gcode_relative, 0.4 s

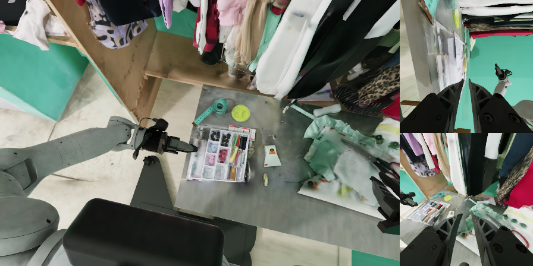R 260 -393 273, 75 35 -56, 42 -91 0, 25. L 296 24 37, 3 -100 -7, 0 -7 100, 15. Camera 105 -40 767, 32 7 -94, 23 -97 0

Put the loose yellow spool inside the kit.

T1 G91 G1 X0.0 Y0.0 Z0.0 A0.0 B0.0 C0.0 S23.9
T2 G91 G1 X-1.2 Y24.1 Z48.0 A0.0 B0.0 C0.0 S0.0
